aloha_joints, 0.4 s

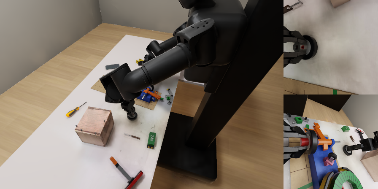R joints -13 -42 47 -101 -22 36 56, 246 -72 78, -28 74 -61, 86 -10 -50, 23. L joints -72 38 -118 -80 143 43 45, 300 204 35, -26 4 -97, -15 -99 0, 24. Camera 57 743 851, 21 -65 -73, -95 -31 0
[-1.256, 0.658, -2.053, -1.394, 2.489, 0.753, 0.794, 0.22, -0.232, -0.738, 0.829, -1.758, -0.387, 0.637, 0.978, 0.22]

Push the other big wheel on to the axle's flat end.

[-1.302, 0.712, -2.042, -1.486, 2.538, 0.756, 0.863, 0.00, -0.232, -0.738, 0.829, -1.758, -0.387, 0.637, 0.978, 0.00]
